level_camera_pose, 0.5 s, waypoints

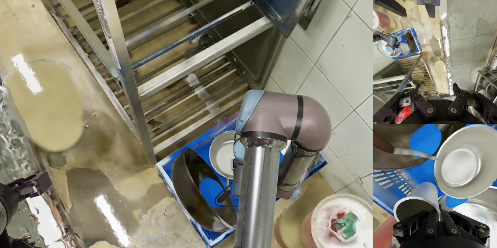R 309 1522 379, 38 92 -2, 0 2 100, 8. L -318 698 152, -16 87 47, -95 0 -33, 87. Camera 1682, 0 93 36, 100 0 0
R577881345538592498500502600008 L421675288484587547405500467087

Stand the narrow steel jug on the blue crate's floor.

R577885344538592498500502600000
